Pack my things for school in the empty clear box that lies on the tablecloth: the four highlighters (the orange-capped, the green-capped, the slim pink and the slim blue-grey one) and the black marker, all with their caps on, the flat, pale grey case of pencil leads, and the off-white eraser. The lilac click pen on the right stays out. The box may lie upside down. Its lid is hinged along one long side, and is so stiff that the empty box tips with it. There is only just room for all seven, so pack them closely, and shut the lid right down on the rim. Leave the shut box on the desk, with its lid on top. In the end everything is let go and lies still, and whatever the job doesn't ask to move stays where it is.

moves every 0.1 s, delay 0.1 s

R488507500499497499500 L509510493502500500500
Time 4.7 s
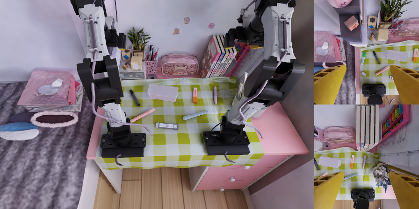C551 R586611415500588547600501500094 L449613416499589546600501499094

R476514501499494499500 L517519485503500500500
R468518501499493498500 L523524478505499500500
R478509500501496499500 L518511482506499500500
R480506499501495498500 L517512482508497500500
R479507500501492497500 L520517484509497500500
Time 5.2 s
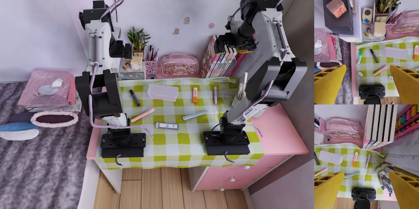C551 R577618416497590543600499509094 L456621411500587550600501498094

R472511500500489496500 L524524478509497499500
R480507500501492497500 L515514484507496499500
R481507500501492497500 L514515484507495499500
R479509501500490497500 L517519486509496500500
R473512500499487497500 L522525480509496500500
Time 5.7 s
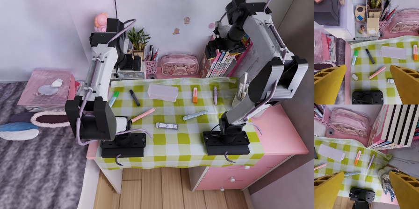C551 R567623416493592539597496525094 L466631403502582557600501496094

R480509501500491498500 L512515486508494499500
R480512502499490497500 L510515488508492499500
R477514503499488496500 L513518488510492499500
R471517503498486496500 L519523484510493499500
R479513502498489496500 L509514491510491499500
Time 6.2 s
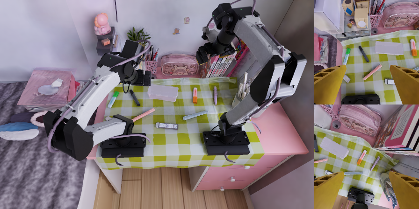C551 R557628416490593535592495540094 L477641395504577563600502491094

R480512502499489496500 L508512494511489498500
R477513503499488496500 L512515492512489498500
R472516502498485496500 L518520488513490497500
R479513502498489497500 L509511495512489496500
R479513502499489497500 L509512497513488496500
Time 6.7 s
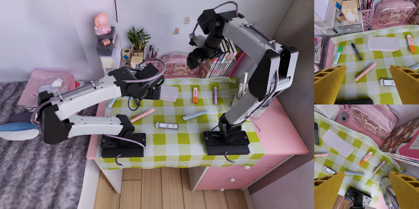C551 R548634416489595529584493553094 L486650389503571570600503493094

R476514502499487497500 L514514495513490497500
R471518501498485496500 L521520491513492497500
R479514501498488497500 L514513495512491495500
R478514501498488497500 L517511497513491493500
R476514502499487497500 L524512496514493492500
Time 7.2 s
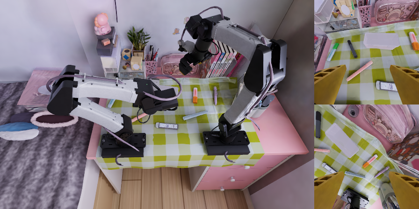C551 R540640417489596525575492565094 L493658385498564577600506498094

R470517502498484497500 L529517494514495494500
R477512502499488497500 L519512496512495494500
R476511502500488498500 L522508500512496493500
R472510504500486499500 L531508503513497493500
R468512504499484498500 L539511503514498495500
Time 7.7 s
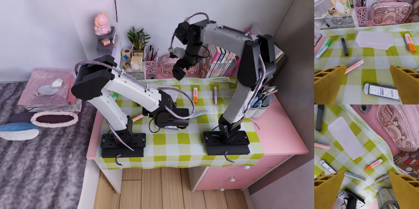C551 R531648416490598518563492577094 L503668382494555584600506503094

R475507505500488499500 L531501503511499495500
R470506507502486500500 L521493502508500493500
R464507508501483500500 L513489502506501493500
R464508507501484499500 L511490501505501495500
R464513505500483499500 L510491501504501496500
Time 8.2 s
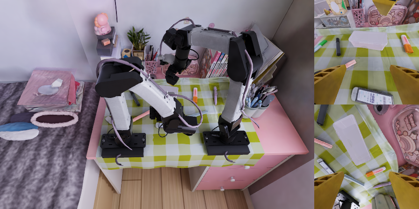C551 R521656417493599511548493588094 L508670383494549587600505504094

R465511505500483500500 L510491501504501496500
R465510506500483500500 L507493501503501497500
R473505505500488501500 L504496500
R477504504501489502500 L502498500
R478503504501490502500
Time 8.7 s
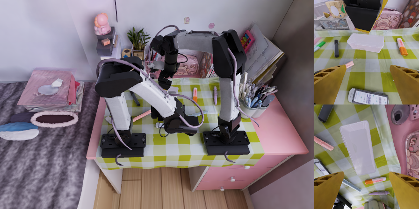C551 R513663417496600507533495594094 L510668383496546588600502503094

R477504504500490502500
R478504504500491502500
R481502503500492503500
R482501502501493503500
R481500503501493503500
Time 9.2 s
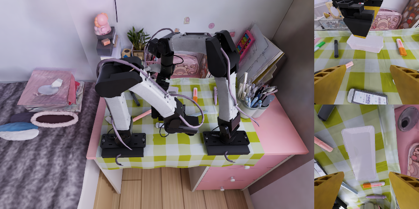C551 R510666418497600505525496597094 L511668383496546589600501503094

R481501503501493503500
R482501503500494503500
R484499503500495503500
R485497503501496504500
R487495502501497504500
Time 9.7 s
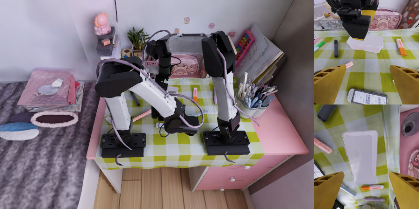C551 R507668418498600504521496598094 L511668383496546589600501503094

R487495501501497504500
R487495501501498504500
R488495501501498504500
R490496502501498503500
R494498501
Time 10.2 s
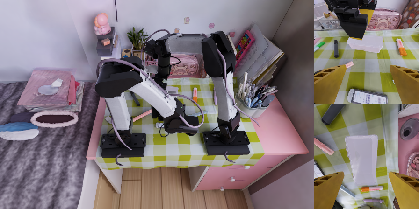C551 R505667418495600505519496598094 L511668383496546589600501503094

R497499501
hold
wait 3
R500508498499499499500
R500514496498499498500
R501518494497499496500
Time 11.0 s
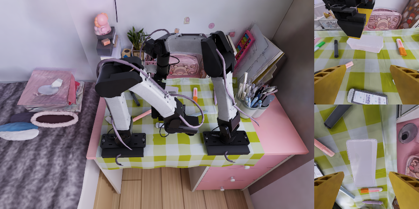C551 R504668419494600505518496598094 L511668383496546589600501503094

R503517493496499496500
R504516494497499496500
R504514495497500497500
R505513495497500497500
R505514495497500496500
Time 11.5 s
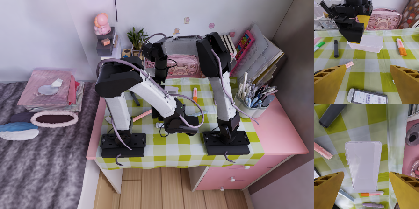C551 R503673418497600502517498599094 L511668383496546588600501503094

R505514495497500497500
R505514496497500497500
R505510496498500497500
R506508495498500497500
R505506496
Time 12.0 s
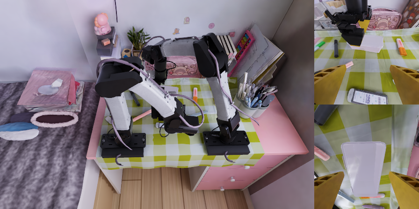C551 R503676418499600501516500599094 L511668383496546588600501503094

R505505496
R505505496
R505505496
R505504496
R505504496
R505504497
R504503498
R503502499
R502501499
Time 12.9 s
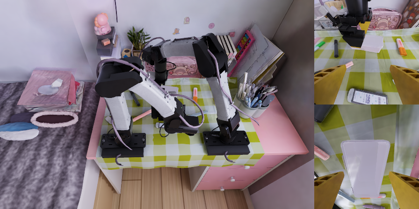C551 R504677417500600499516501599094 L511668383496546588600501503094

hold
hold
hold
R501500500500500500460
R501500500500500500460
R500499500500500500460
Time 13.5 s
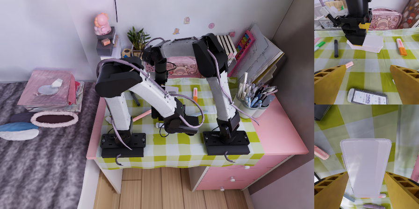C551 R504677417500600500516500599069 L511668383496546588600501503094

R500499500500500500460
R500499500500500501460
R500499501500500501460
R500490500
R500480500
R500478500499508500490
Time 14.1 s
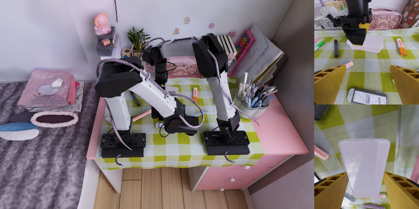C551 R505677416502600498516502599069 L511668383496546588600501503094

R497477503500515501490
R494480507501521502490
R494484507501524501490
R495489506500526501490
R496492505499527501490
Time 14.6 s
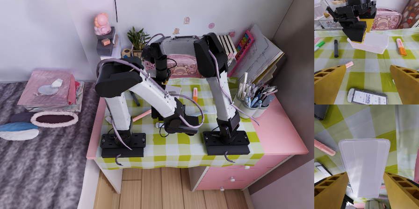C551 R507672414506600494535503593069 L511668383496546588600501503094

R497493504498528500490
R496492504498528500490
R496492505498528501490
R497492506498528501490
R498492506498529500490
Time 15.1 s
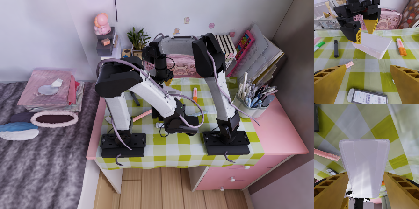C551 R508672412509599487562505579069 L511668383496546588600501503094

R498493506499529500490
R498493506499529500490
R498493506498529500490
R498493506498529500490
R498493506498529500490
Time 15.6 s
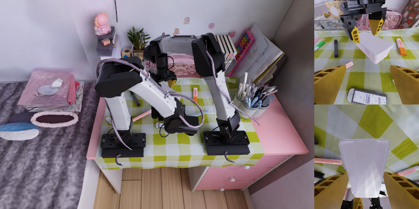C551 R509672411509598481583503555069 L511668383496546588600501503094

R498492505498529500490
R498492505498529500490
R498493505498529500490
R498493505498529499490
R499493504497529499490
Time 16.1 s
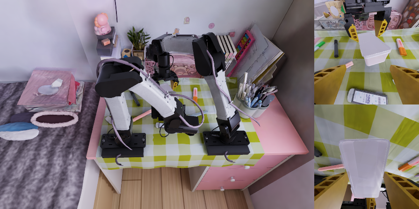C551 R510671410506597475596501526069 L511668383496546588600501503094

R500493504497529499490
R499494505498521500490 L499502507
R499494504499514501490 L498504513
R498494504500508501490 L493505519501502503500
R498495504500506502490 L486508520501502508500
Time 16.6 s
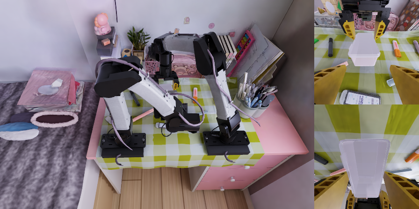C551 R511671410503596471600499506069 L514669386501547588600491504094

R498495505500504502490 L484507514501503512500
R499495505500504502490 L487508512500503512500
R499495505501503502490 L491508511500502510500
R498495505 L491508510500501509500
R497495504 L491510509499501509500
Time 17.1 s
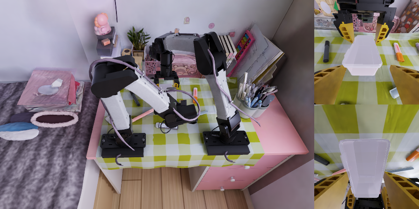C551 R511670410502596470600499502069 L514669391501546589600494502094

R497496503 L491512508499501508500
R498497501 L491513508499501508500
R498498499 L492514507499501508500
R497498499 L491513505498501509500
R498498499 L491512502498501509500
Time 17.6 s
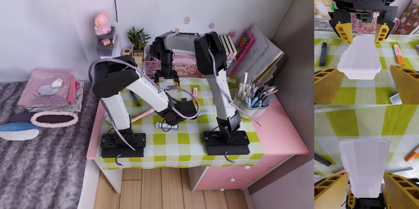C551 R511670412501596472600499501069 L515670394501545589600494502094

R498498499 L491511501498501508500
R498498499 L491511501498500507500
R498498499 L491511501498500506500
R498498499 L491511500499500506500
L492509500499500505500
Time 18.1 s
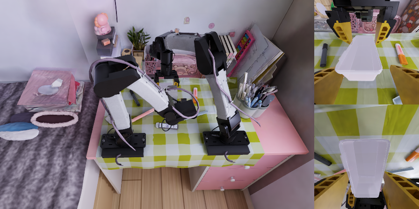C551 R510670411500596471600501501069 L514671394500546589600498501094

L494506500499500504500
R502499501 L497502500
R502499501 L498501500
R502500501 L498501500
R502500501 L498501500
R502500501
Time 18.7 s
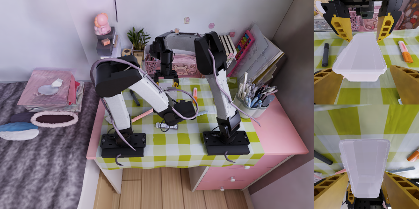C551 R510670411499596470600501501069 L512673394499547588600501501094

hold
hold
hold
hold
hold
hold
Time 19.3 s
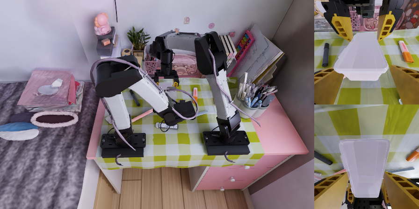C551 R510669412500596471600501501069 L512673394499547588600501501094

hold
hold
L495499500500500500460
L491499499500500500460
L493497499500500499460
L498496499500501498460
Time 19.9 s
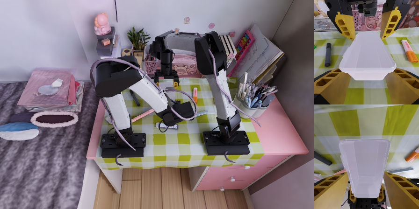C551 R510669412500596472600501501069 L510674394498547588600503501065

R501498500499502507490 L500495500501500497460
R501496501499504514490 L500495500501500498460
R503493500498505519490 L501495500501500497490
R504493500497506520490 L502494500501500497490
R503493499496506521490 L502495500
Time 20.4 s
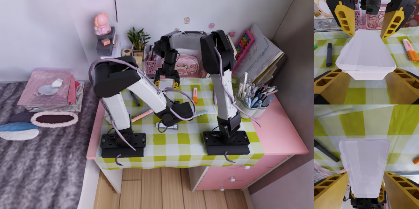C551 R510667412481594474598519496069 L510674394498547588600503501065

R503495499496506521490 L501497500
R504496500496506522490 L501497500
R505496500496506522490 L501498500
R504498499496504515490 L501498500
R503500499497502507490 L500498501
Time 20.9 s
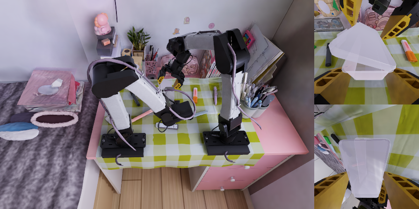C551 R511664413453585476588545488069 L510673394499547588600502501065

R502502499497500503490
R502503499497500502490
R502503499497500502490
R502503499497500502490
R502503499498500502490
R502503499
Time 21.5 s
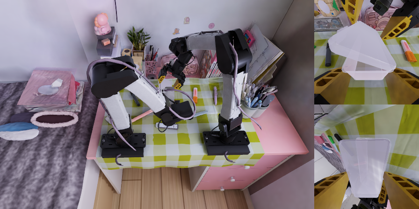C551 R511664413451584475587547487069 L510673394499547588600501501065

R502503499
R502503499
R501503500
R501503500
R501502500
